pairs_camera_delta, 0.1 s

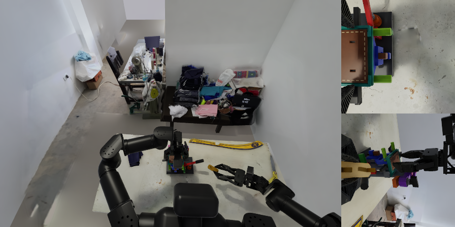R 270 340 1028, -86 -17 48, 45 -69 57, 28. L 33 299 1096, -2 63 78, -100 -1 -2, 90. Camera 1182, 1 -63 -77

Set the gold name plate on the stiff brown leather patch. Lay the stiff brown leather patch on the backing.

R: position x=+0 y=+0 z=+0 grip=-28 | L: position x=+0 y=+0 z=+0 rotation rx=+0.0 ry=+0.1 rz=+0.0 grip=+4
